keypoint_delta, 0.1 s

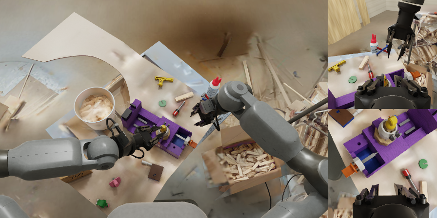R 135 1021 449, -30 95 12, -39 -24 89, 38. L 2 950 373, 65 56 52, 59 7 -81, 25. Camera 1113, 1 90 44, 100 -1 0

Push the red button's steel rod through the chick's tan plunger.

R459509525537506499514508497 L486496525507506472524506472
